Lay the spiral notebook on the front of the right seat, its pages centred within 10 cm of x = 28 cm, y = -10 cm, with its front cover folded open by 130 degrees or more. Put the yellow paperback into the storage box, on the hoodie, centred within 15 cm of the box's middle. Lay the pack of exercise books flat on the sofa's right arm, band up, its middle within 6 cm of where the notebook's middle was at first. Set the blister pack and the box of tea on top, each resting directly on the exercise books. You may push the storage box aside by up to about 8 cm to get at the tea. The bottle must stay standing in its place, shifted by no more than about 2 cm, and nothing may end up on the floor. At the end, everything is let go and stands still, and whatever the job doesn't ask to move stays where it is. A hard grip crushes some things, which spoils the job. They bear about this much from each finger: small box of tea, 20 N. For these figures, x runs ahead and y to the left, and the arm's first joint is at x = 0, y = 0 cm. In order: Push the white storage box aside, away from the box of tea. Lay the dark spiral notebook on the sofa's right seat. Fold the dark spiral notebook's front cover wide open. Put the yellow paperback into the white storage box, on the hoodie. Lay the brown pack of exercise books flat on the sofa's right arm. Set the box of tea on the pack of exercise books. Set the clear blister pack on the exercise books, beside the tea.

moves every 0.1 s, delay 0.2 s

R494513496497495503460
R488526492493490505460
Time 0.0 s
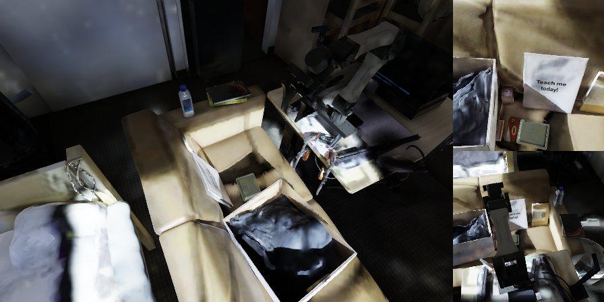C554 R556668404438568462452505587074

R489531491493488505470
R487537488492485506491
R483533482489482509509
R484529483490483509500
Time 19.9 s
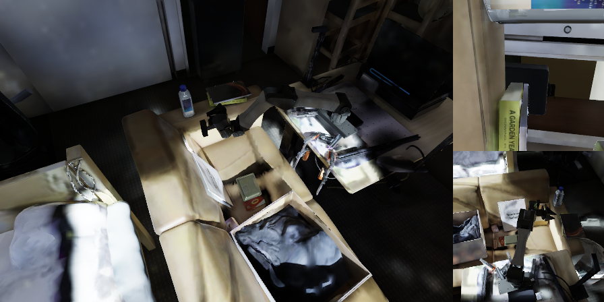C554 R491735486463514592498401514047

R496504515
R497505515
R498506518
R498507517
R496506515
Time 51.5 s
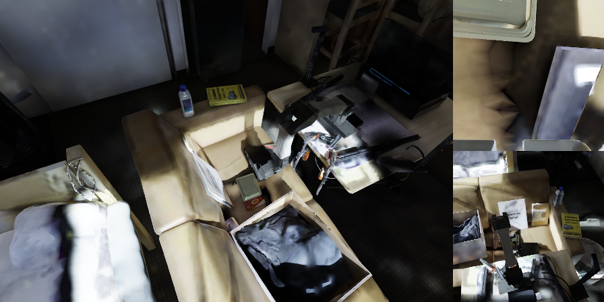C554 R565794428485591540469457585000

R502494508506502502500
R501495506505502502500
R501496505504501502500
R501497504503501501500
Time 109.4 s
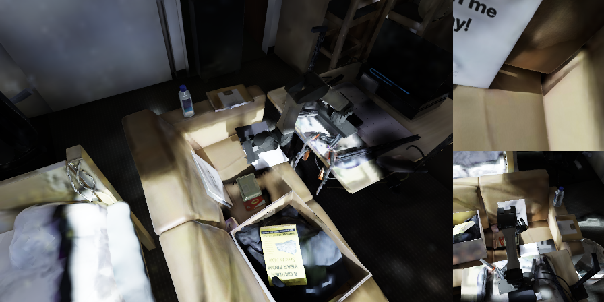C554 R520757429424562518474445579074

R495514449482491504500
R495515449482491504500
R492507460485494505500
R490505459485494506500
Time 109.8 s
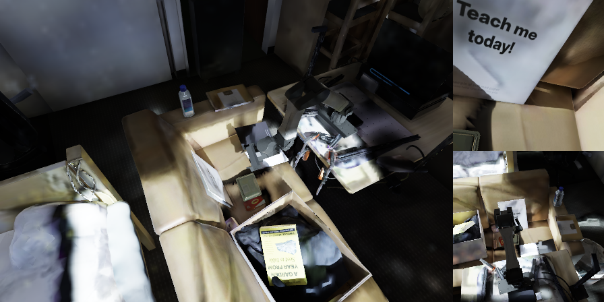C554 R522762416423564502467458584074

R489505456484493506500
R490509450483492506500
R493506459486493505500
R494507458486493504500
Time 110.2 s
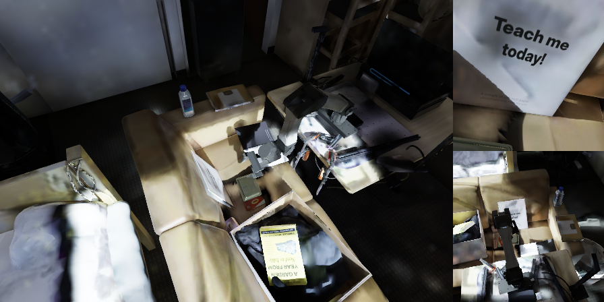C554 R522768404423563488461469587074

R493506456485493505500
R492509450483492505500
R494505459486493505500
R496506459485493504500
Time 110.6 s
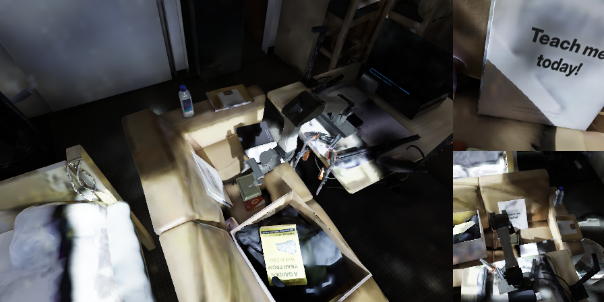C554 R523773394424561477456478587074

R494505457484493504500
R494508450483492505500
R496504459486493504500
R495506459487494504500
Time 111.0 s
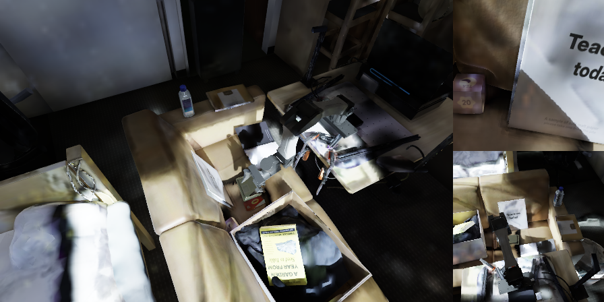C554 R523778384426557465451489586074

R491509459487494504500
R487511457487494504500
R493507466489495503500
R492507474493497503500
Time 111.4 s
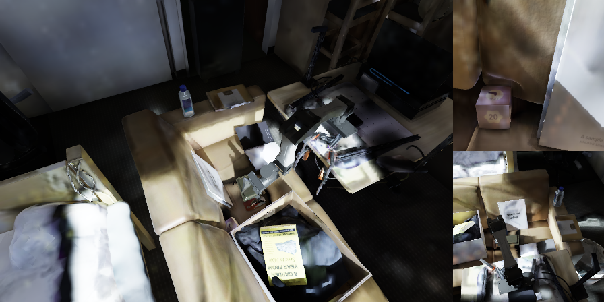C554 R522784372428552455446498584074

R489507479495498503500
R486508480496499503500
R489509484498499502500
R494510488
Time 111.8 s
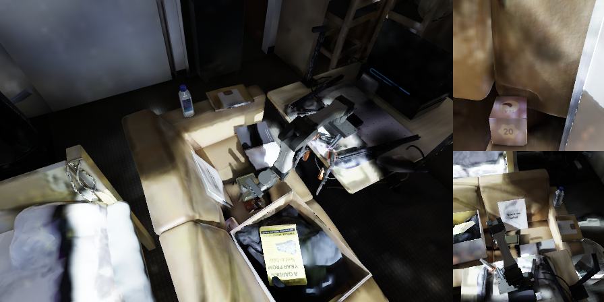C554 R520788365428548449443502582074

R496510490
R497510491
R497509492
R496508492
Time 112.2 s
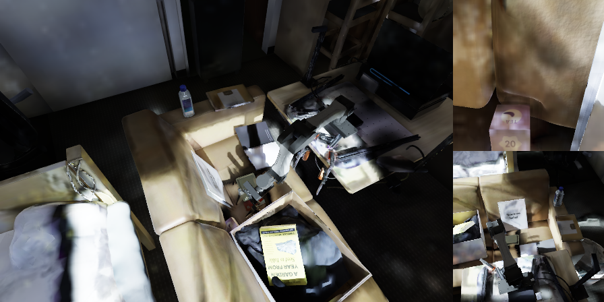C554 R517790362428546449443503582074

R496508492
R497506493
R499504495
R500502496
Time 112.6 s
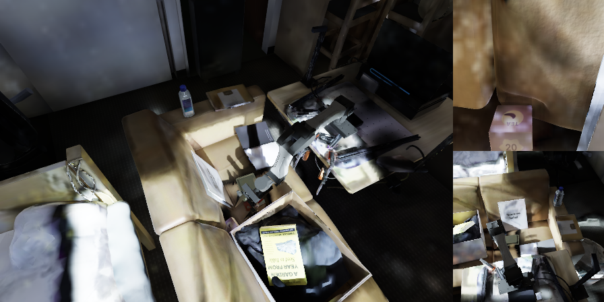C554 R516792360428547448443503582074

R500501496
R500501496
R500500496
R499500497
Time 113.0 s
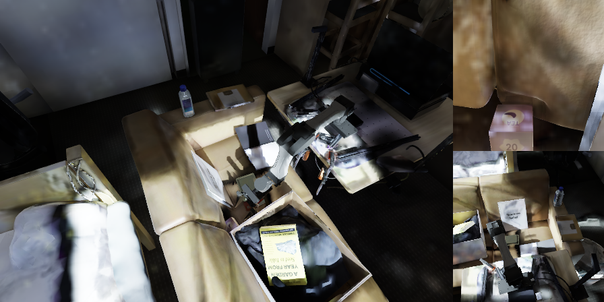C554 R516793360428547448443503582074

R499500498
hold
hold
hold
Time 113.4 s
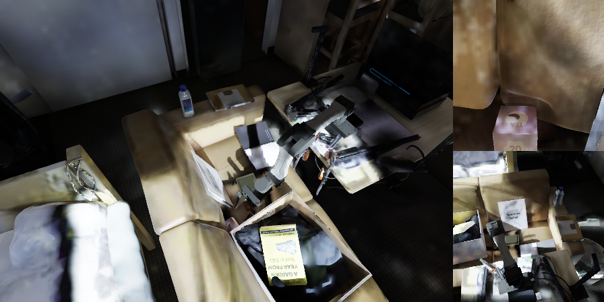C554 R516793359429547448442503582074

hold
R493500494
R485501488
R481501484501501501500
R484502486
R490505490503501499500
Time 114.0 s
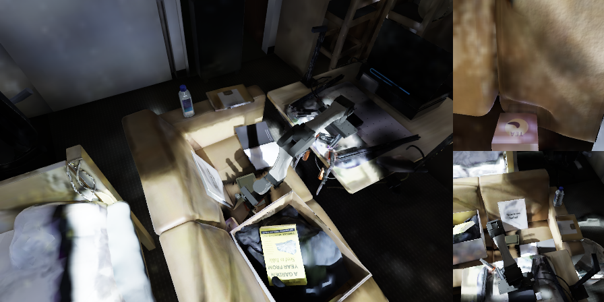C554 R513793356428545447442503582074

R497509497504501498500
R498510501504501498500
R498510502504501498500
R495507499504501499500
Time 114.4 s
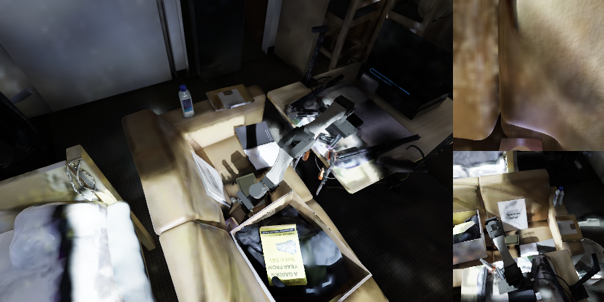C554 R508792351427544447442503582074

R493504498503501499500
R493502497503501500500
R494502497503501500500
R497504499503501500500
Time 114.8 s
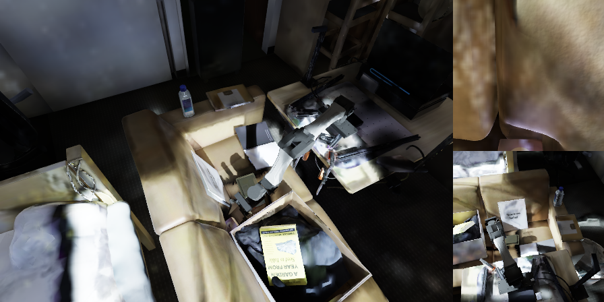C554 R506793350427545448443502582074

R500505502503501499500
R501506503503500499500
R501505504
R500503503
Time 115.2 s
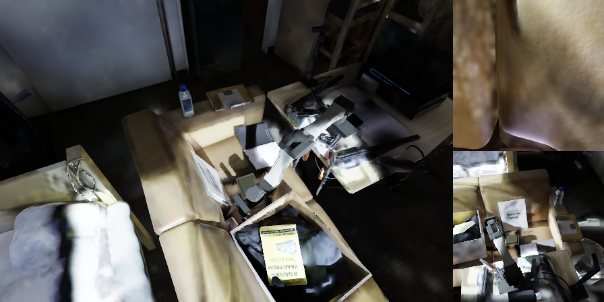C554 R505793349427545449443502582074

R500502503
R499501502
R499501502
R499500502
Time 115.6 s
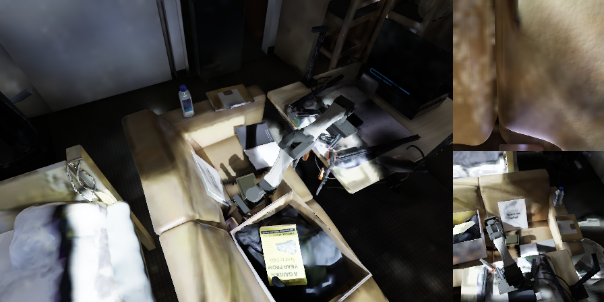C554 R505794349427546449443501582074

hold
hold
hold
R502507503501501499500
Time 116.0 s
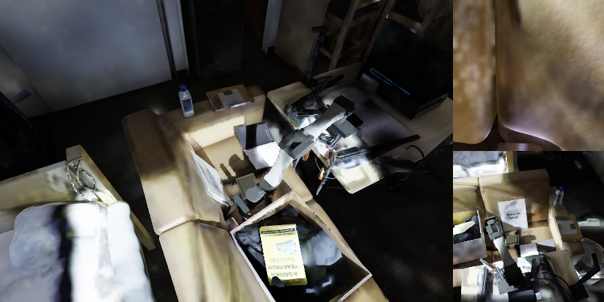C554 R505794349427547450443500582074

R505513505
R505514505
R505516503
R502513501
R499507498
R498505497
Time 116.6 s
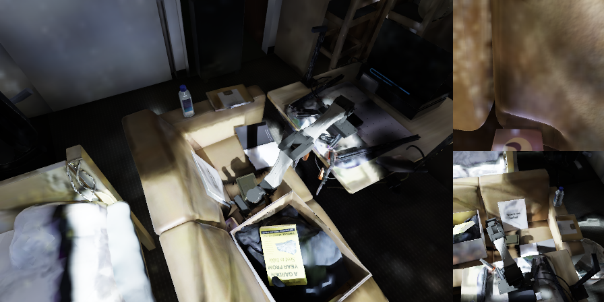C554 R507799351428548451444499583074

R497504496
R497506497
R498507497
R498509497499500500500
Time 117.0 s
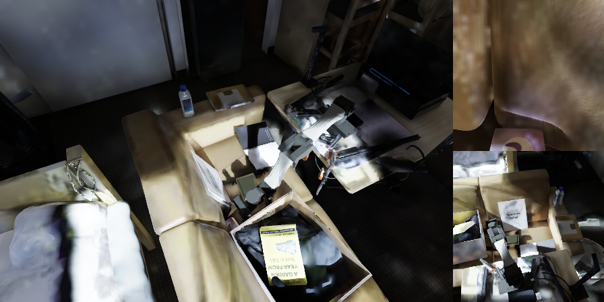C554 R506801350427547450444499583074

R499507498
R500505499
R501503500
hold
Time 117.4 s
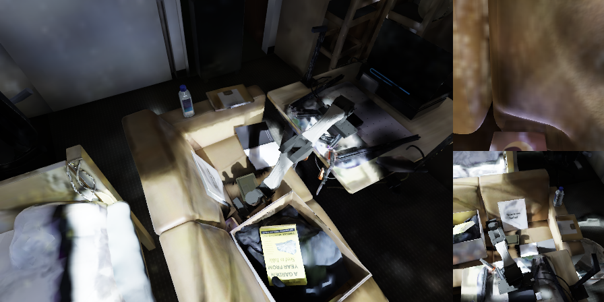C554 R505803350427546450444500583074

R499498498
R499498498
R500499498
hold
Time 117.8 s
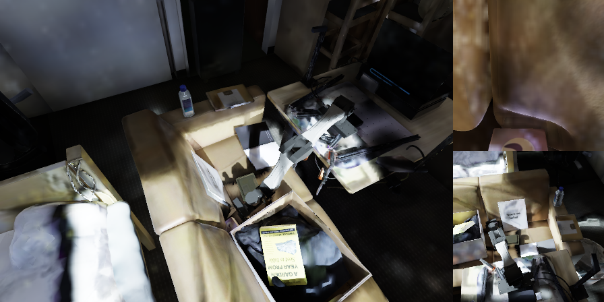C554 R505804350427547450444500583074

hold
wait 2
R501500500500500500495
R501500500500500500495
R501501500500500500493
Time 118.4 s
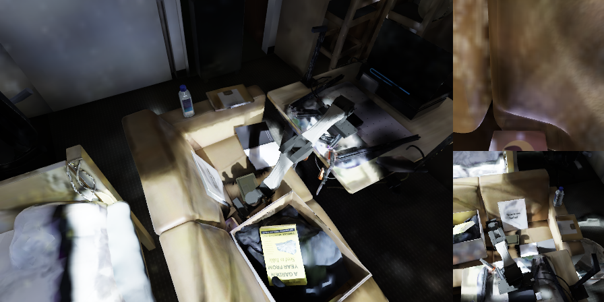C554 R505804350427546450444500583072

R501501500500500500493
R501500500500500500493
R501500500500500500493
R500500500500500500493
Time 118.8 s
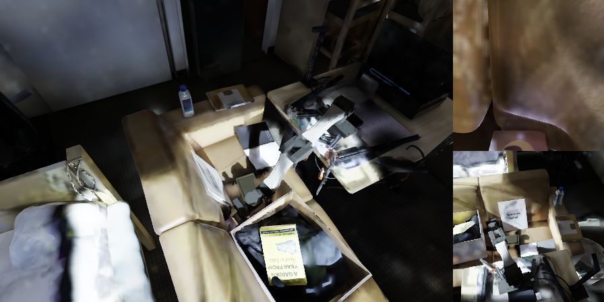C554 R505804350427546450444500583057

R501500500500500500493
R501500500500500500493
R501500500500499500493
R500500500500500500493
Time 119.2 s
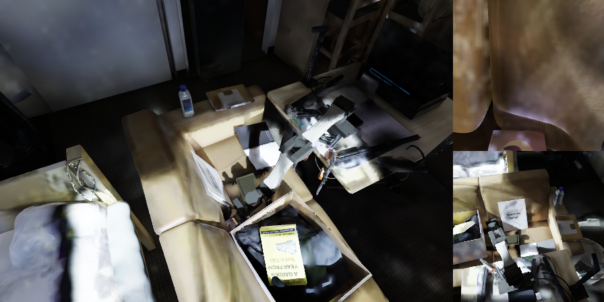C554 R505804350427546450444500583048

R500500500500500500493
R500500500500500500495
R500500500500500500493
R500500500500500500495
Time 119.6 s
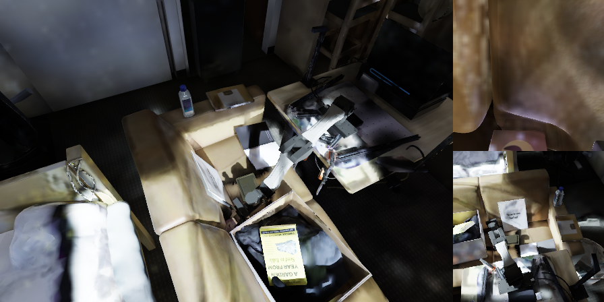C554 R505804350427546450444500583043

R500500500500500500495
R500500500500500500506
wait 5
R494484495499500502500
R488468490497500503500
R488460490497500503500
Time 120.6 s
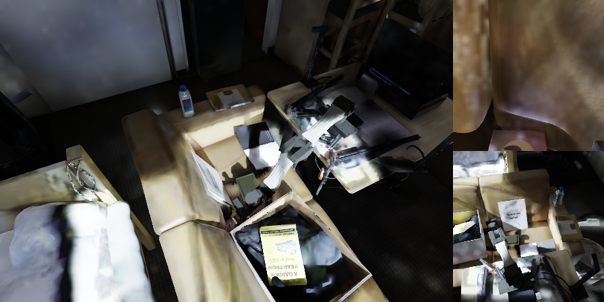C554 R505804350427546450444500583042

R488453490497499503500
R486446488496499504500
R483440486495500506500
R483427487494500507500
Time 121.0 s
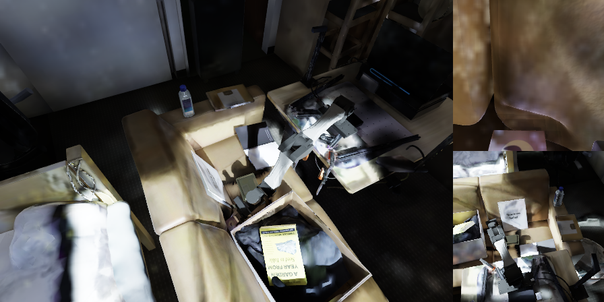C554 R508802351428550451444499583042

R486417489494500508500
R486428488493500508500
R486426492493502509500
R491427501494505509500
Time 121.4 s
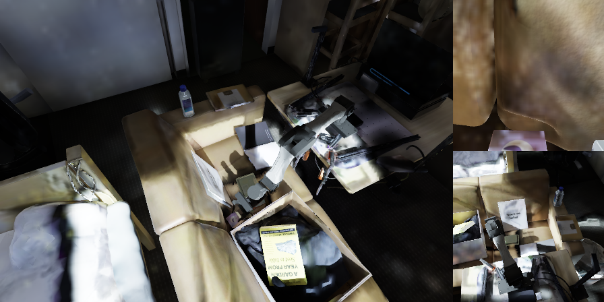C554 R509789353429552452444499583042

R503430521496511507500
R503427531495516509500
R502425537494520512500
R500425540494522513500
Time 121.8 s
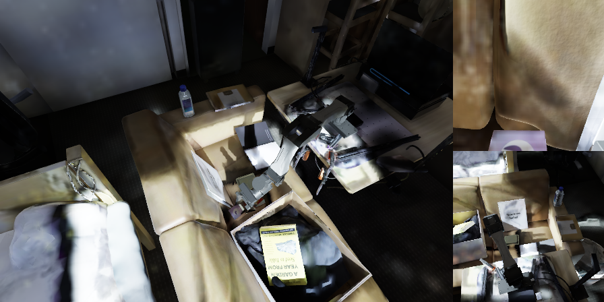C554 R514778359427552456448498585043

R496431537494521513500
R493437533494520513500
R491443531494519512500
R489455521494514510500
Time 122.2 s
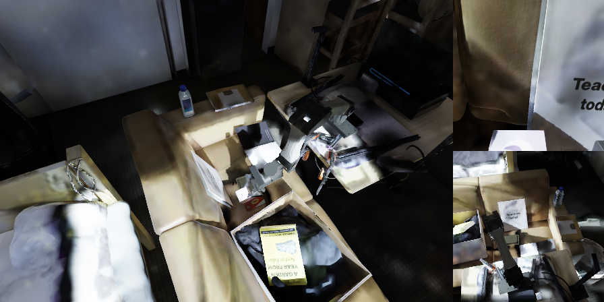C554 R520763375417548473466494594043

R489457522495514510500
R490457526495515510500
R493455536496517510500
R489458527495514510500
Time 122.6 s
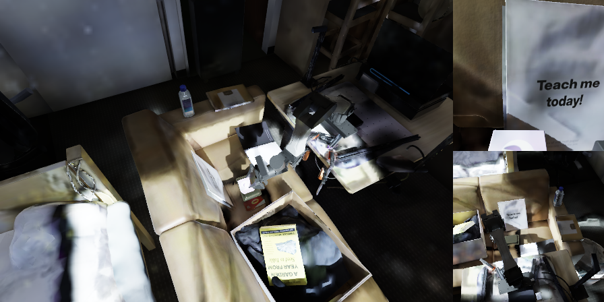C554 R522757382413545482476493597043

R487458528495515511500
R488460530495516511500
R492459538495518510500
R490463529495515510500
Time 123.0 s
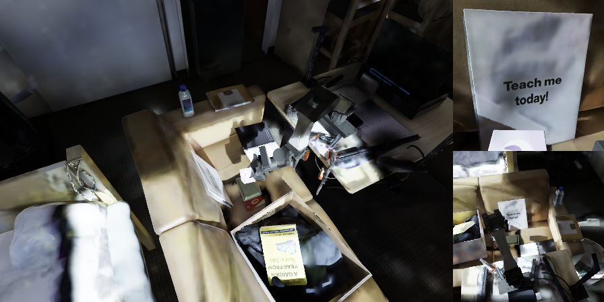C554 R524751392409542494489491599043

R489463531495515510500
R489464533495516511500
R492464540496518510500
R490467533496515510500
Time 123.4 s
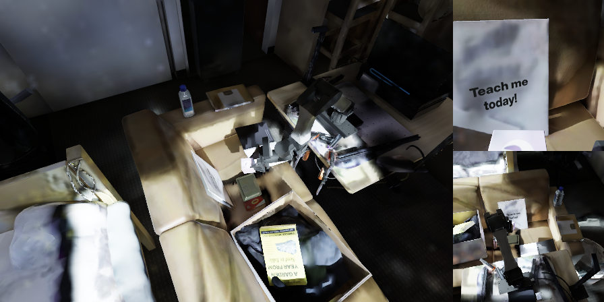C554 R525746403408539506503491600043

R491466532496515510500
R492466534496516511500
R494465541497518511500
R492468533497515510500
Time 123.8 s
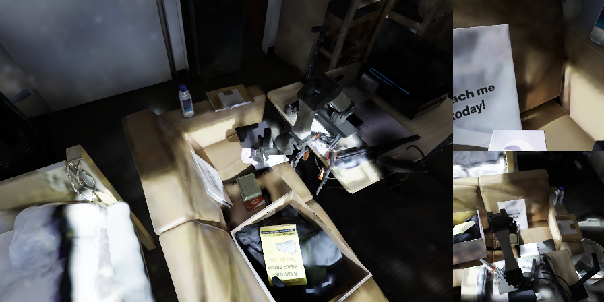C554 R525742414408535519517491598043

R493468534497515510500
R494467535497515510500
R496466542497517510500
R494470534497515510500
